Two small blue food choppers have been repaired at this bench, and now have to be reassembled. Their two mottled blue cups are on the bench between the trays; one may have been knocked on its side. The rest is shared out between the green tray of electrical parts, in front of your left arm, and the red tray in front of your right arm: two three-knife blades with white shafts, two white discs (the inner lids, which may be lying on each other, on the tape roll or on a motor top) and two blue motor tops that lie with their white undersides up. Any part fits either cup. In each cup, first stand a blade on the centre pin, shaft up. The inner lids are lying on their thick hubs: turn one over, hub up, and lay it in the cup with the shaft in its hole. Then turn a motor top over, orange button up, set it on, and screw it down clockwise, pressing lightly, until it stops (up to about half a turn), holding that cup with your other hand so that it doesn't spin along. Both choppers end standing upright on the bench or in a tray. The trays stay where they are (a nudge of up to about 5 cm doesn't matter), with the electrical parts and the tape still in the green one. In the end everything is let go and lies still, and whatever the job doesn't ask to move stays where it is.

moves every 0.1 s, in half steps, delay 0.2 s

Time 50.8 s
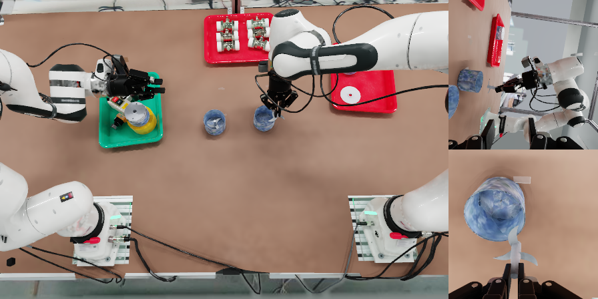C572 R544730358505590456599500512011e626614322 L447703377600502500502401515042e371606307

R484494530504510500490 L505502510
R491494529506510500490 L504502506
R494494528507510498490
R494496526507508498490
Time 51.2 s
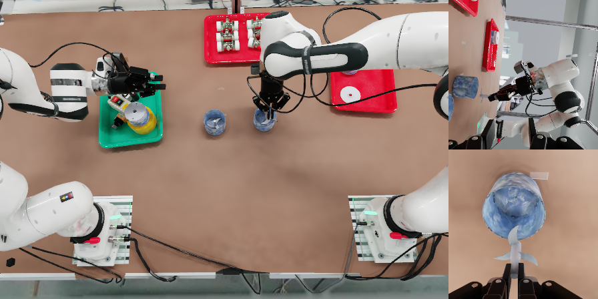C572 R541730358505589454599501512011e624617324 L447702379600500501500401513042e370606308

R495496524506506500490
R497500518504504500490
R499504513
R498506506
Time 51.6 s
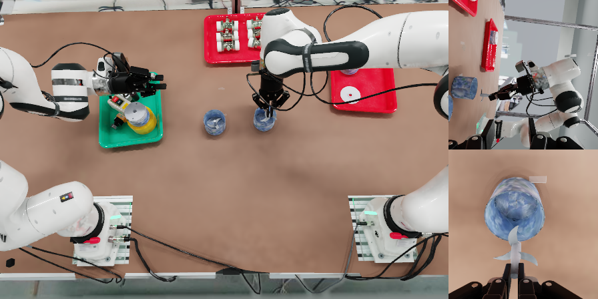C572 R540729360503590456600500508011e624617325 L447703380600500501500401513042e370607309

R497506501
R498504499
hold
hold
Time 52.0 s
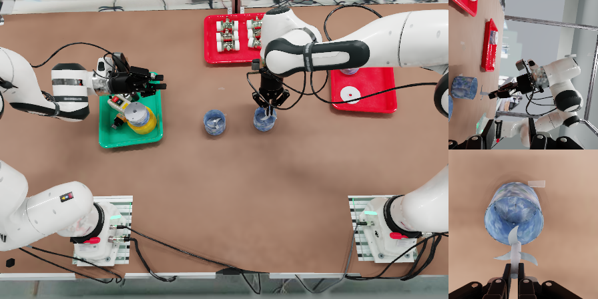C572 R540730361503590456600500508011e625617325 L447703380600500501500401513042e370607309

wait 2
R498506510
R496514522
R494524528
R493532529
R494552521
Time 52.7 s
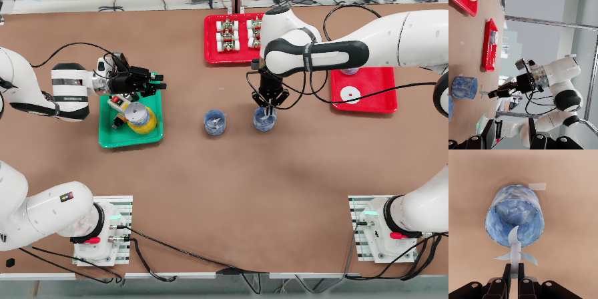C572 R540730363503590457600500508011e624619327 L447702380600500501500401513042e370607309

R495566513 L500502496
R493576506 L500502496
R495580502 L500502496
R496570500 L500502496
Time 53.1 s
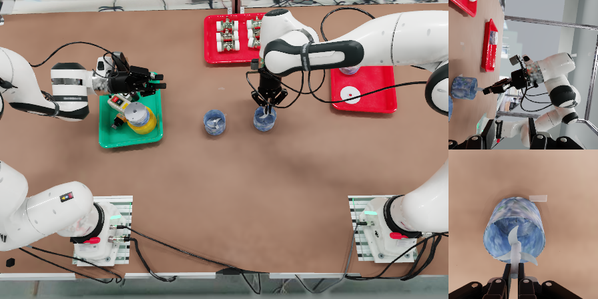C572 R539738365502590456600501507011e624623330 L447702380600500501500401512042e370607308

R496558500
R497546501
R499538504
R499532504
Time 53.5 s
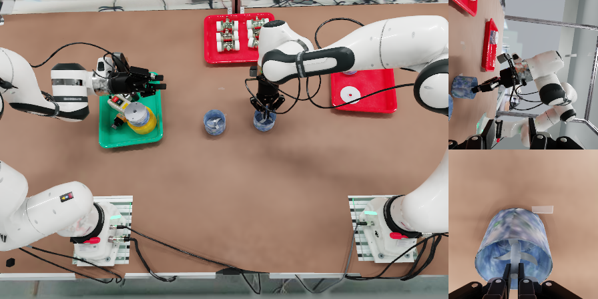C572 R539748365502590456600501507011e622627334 L447702379600500501500401513042e370607308

R499532504
R499524502
R499516502
R501510503
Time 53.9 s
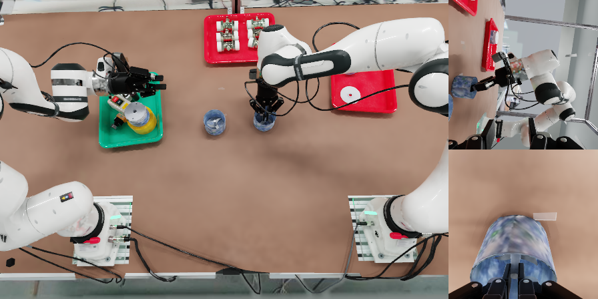C572 R539751365502590456600501507011e622629335 L447702379600500501500401513042e370607308

R501506503
R501506503
R501506503
R501506503
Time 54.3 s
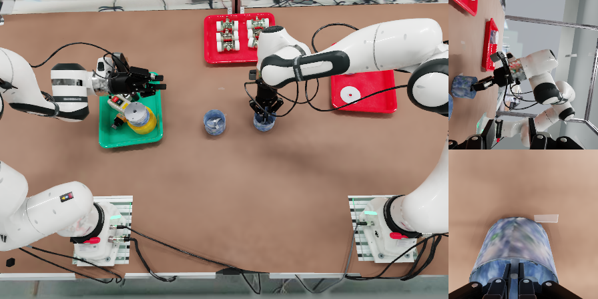C572 R539752365502590456600501507011e621630335 L447702379600500501500401513042e370607308

R502504501
R504504500
R507504498
R507504498
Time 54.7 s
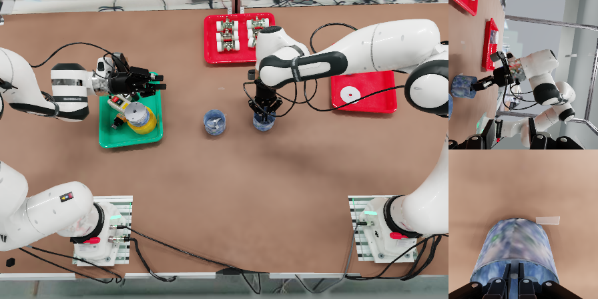C572 R538752365503590457600500508011e620630335 L447702379600500501500401513042e370607308

R507504498
R507504498
R507504498
R507504498
R507504498498500499514
R507504498498500499513
R507504498498500499513
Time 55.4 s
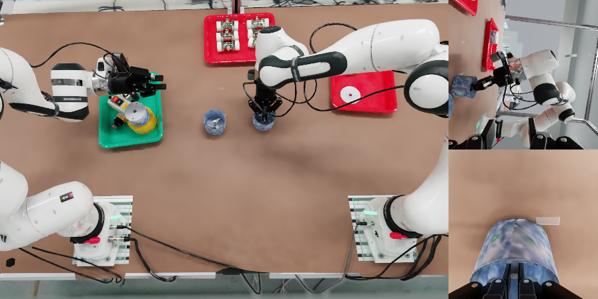C572 R538752365503590457600500508011e620630335 L447702379600500501500401513042e370607308

R503502497500500500505
R498496493
R494494493
R496494494
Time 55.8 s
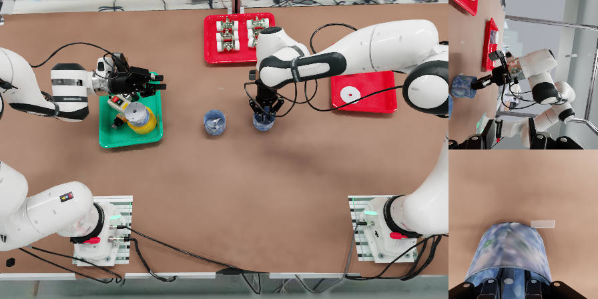C572 R539754366504590457600499507024e620630335 L447702379600500501500401513042e370607308

R496494494
R498494495
R499494497
R503496499
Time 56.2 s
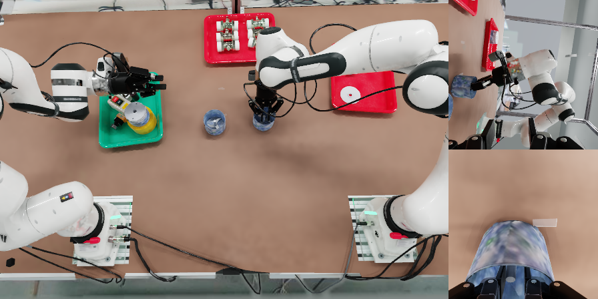C572 R539753365504590457600499508024e620630335 L447702379600500501500401513042e370607308

R504494500
R504490500
R504462500
R504434500
R512408502500500500540
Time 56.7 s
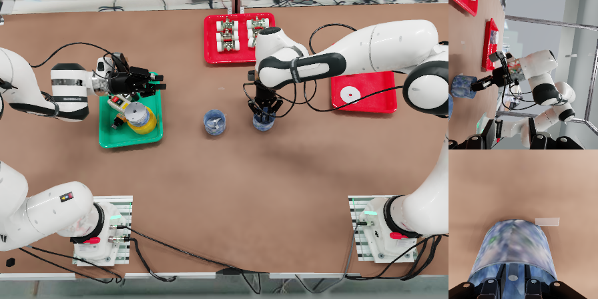C572 R538753366503590457600500508024e620629334 L447702379600500501500401513042e370607308

R520392503498500499540
R548412521503500499540
R572440536504500500540
R608470559508500501539
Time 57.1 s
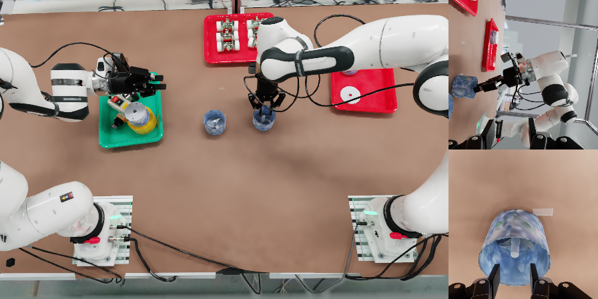C572 R539740368503591459600500508050e623624331 L447702379600500501500401513042e370607308

R634488575512500502528
R651496592516500502516
R661498600519498501500
R662496603522496500500
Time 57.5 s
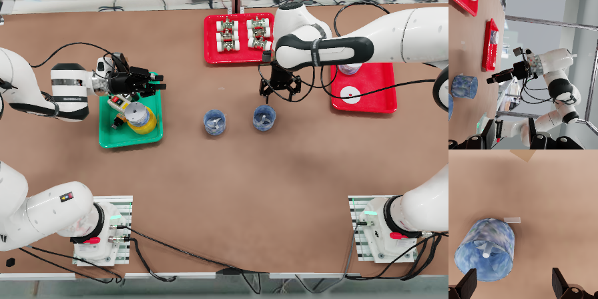C572 R555736378502593464600501506089e630618328 L447702379600500501500401513042e370607308

R657494603523496500500
R656494603524496499500
R656492603524496499500
R654492602522496498500
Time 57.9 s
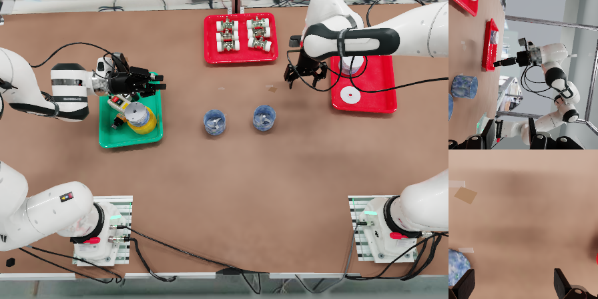C572 R579737395500596474600502506089e639614325 L447702379600500501500401513042e370607308

R653492604522496498500e530490490
R652494606522496498500e527496496
R652494606522496498500
R648492606522496498500
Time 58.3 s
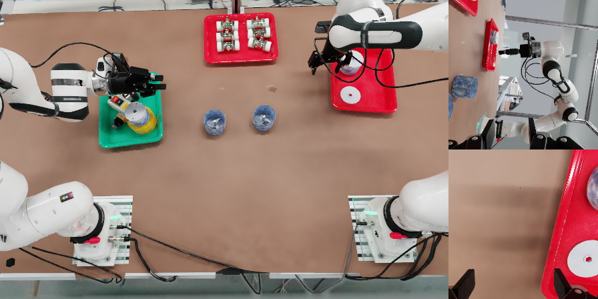C572 R603736410499599485600502506089e645613324 L447702379600500501500401513042e370607308

R645492607522496498500
R625490597518496498500
R604492587513496499500
R565498566509494499500
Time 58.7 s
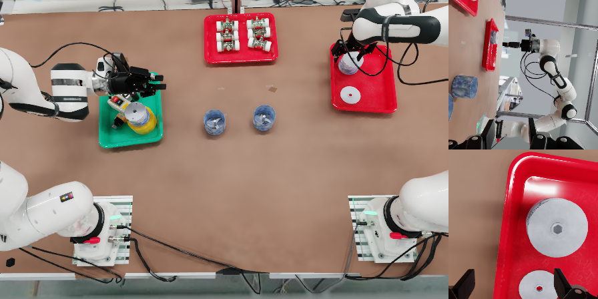C572 R625736424499600496600501506089e650613324 L447702379600500501500401513042e370607308

R536504552505494498500
R513508537503494499500
R503510531
R503508527
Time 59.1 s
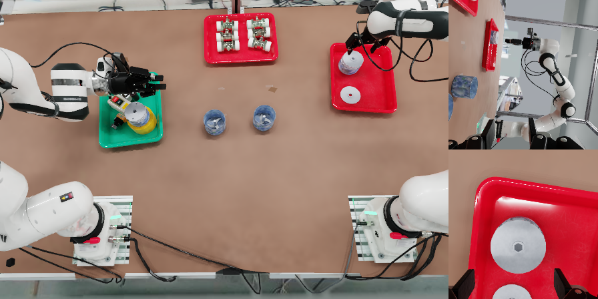C572 R634734429499600499600501506089e653613324 L447702379600500501500401513042e370607308

R503506527
R503506527
R503506527
R502506522
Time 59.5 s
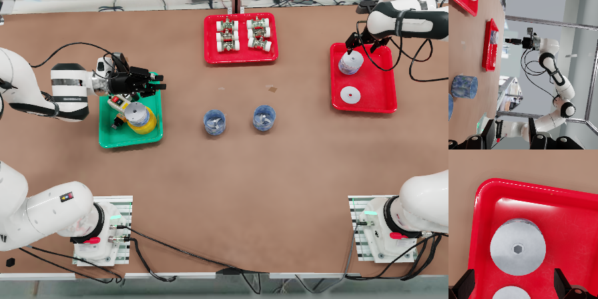C572 R634735430499600500600501507089e653614325 L447702379600500501500401513042e370607308

R501506515
R499502508
hold
R501496496
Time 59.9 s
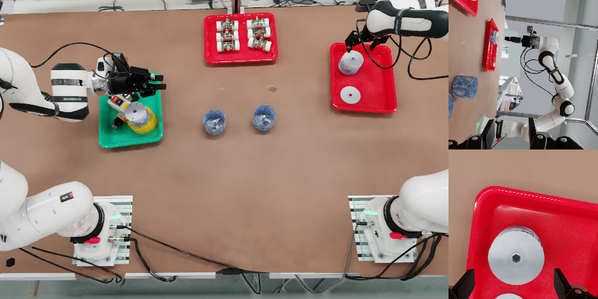C572 R634736433499600500600501508089e654616327 L447702379600500501500401513042e370607308

R502494494
R502496494
R504496495
R502496494
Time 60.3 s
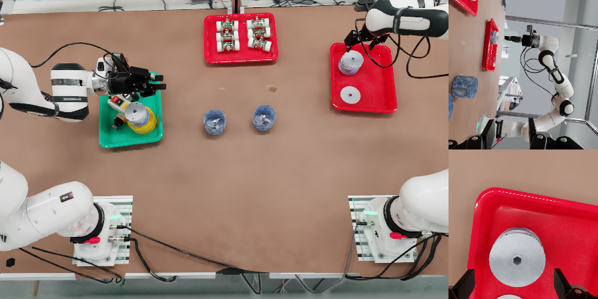C572 R634736433499600500600501509089e653617328 L447702379600500501500401513042e370607308

R502496494
R502496494
R502496494
R500506494
R500516496
R500532496
R500544496
R496556499
R495562502
R494562504
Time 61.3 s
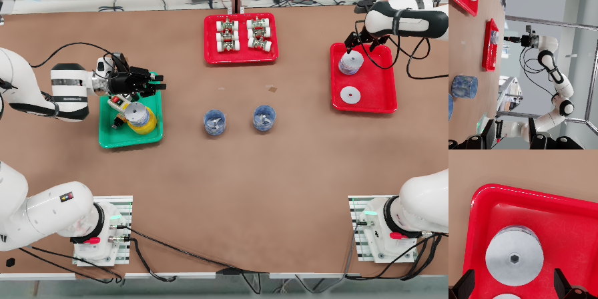C572 R635738432500600499600500509089e653617328 L447702379600500501500401513042e370607308

R493558506
R493548506
R493540506
R493530506504504501500
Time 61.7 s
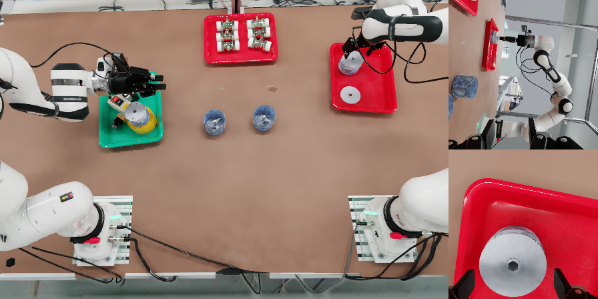C572 R635745432500600498599500510089e654619330 L447702379600500501500401513042e370607308

R493522506504506501500
R493518506504506501500
R493516506504506501500
R493516506504506501500
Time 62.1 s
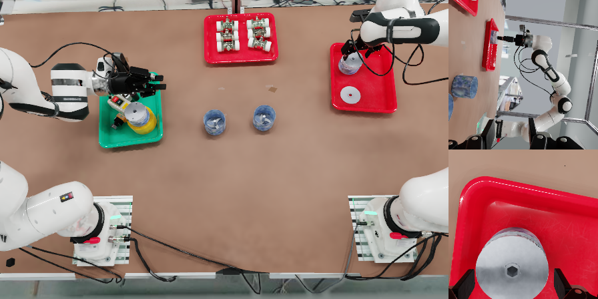C572 R635747432500600498599500510089e654621331 L447702379600500501500401513042e370607308

R493516506504506501500
R494516504
R496512500
R497506501
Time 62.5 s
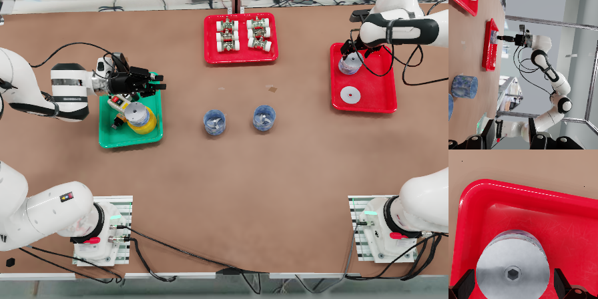C572 R634748433500600500600500508089e654621332 L447702379600500501500401513042e370607308

hold
hold
R500496500
R500496500
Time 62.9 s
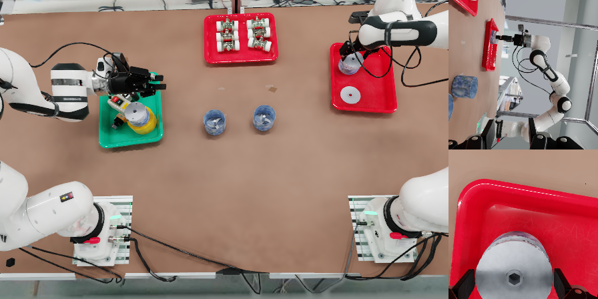C572 R634749433499600500600501508089e654621332 L447702379600500501500401513042e370607308

R500496500
R500496500
R500496500
R500496500
R500496500
R500496500
R501494498
R501494498
R501494498
R499496497
hold
R500500496
R500502496
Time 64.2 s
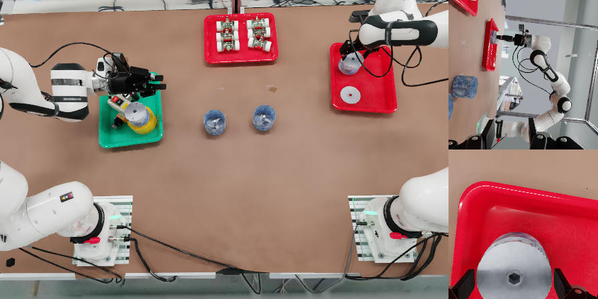C572 R634749433500600501600500508089e654621332 L447702379600500501500401513042e370607308

R501502496
R501502496498500499487
R501502496498500499487
R501500496498500499487
R501502498500500500493
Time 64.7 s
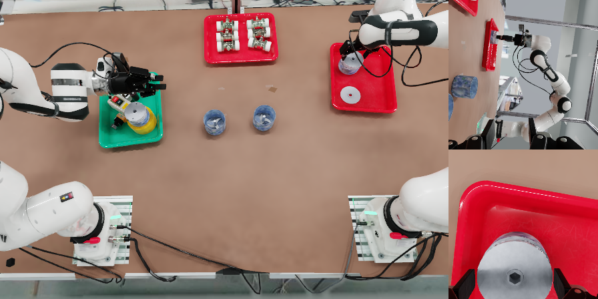C572 R634748433500600500600500508082e654621332 L447702379600500501500401513042e370607308

R500502500500500500493
R500502500500500500493
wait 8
R500486500 L513500501
R500472500 L527500502
R494444498 L568500502
R490418494 L606500504
